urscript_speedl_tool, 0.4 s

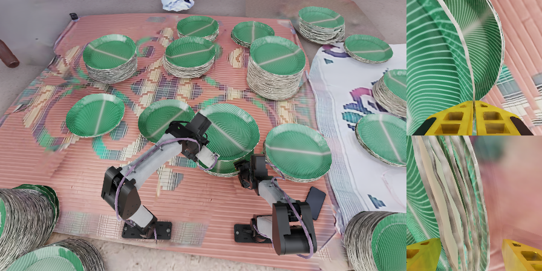R 169 942 446, -32 76 57, 34 65 -68, 55. L -8 788 460, 25 93 28, -61 38 -70, 2. Camera 982, 0 82 57, 100 0 0

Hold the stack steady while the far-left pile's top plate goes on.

speedl(in_tool([0.001, -0.015, -0.023, 0.00, 0.01, 0.00]), a=5) # right
rq_move(58) # right
speedl(in_tool([0.001, 0.000, 0.000, 0.00, 0.00, 0.00]), a=5) # left
rq_move(255) # left
